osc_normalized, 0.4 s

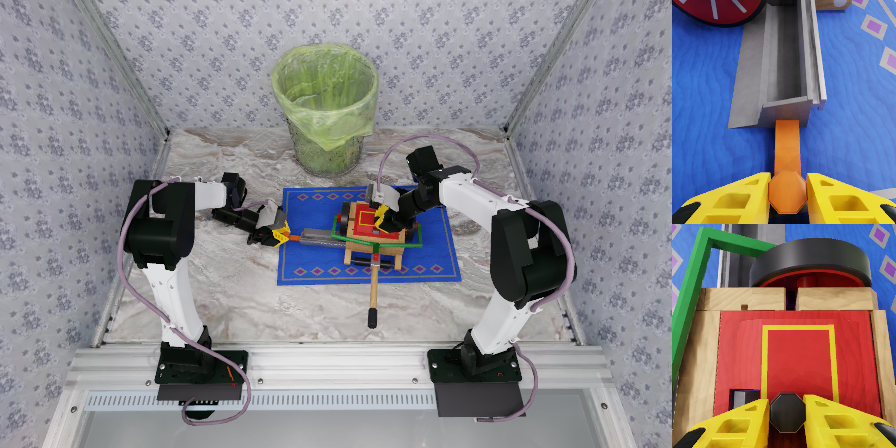R 339 -110 95, 9 61 -79, 99 -13 0, 17. L 333 142 27, -9 -82 -57, -99 12 -1, 17. Camera -112 -2 853, 50 0 -87, 0 -100 -1

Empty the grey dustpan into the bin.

[0.000, 0.000, 0.000, 0.000, 0.000, 0.000, 1.00, 0.002, -0.002, -0.001, 0.000, 0.000, 0.000, 1.00]
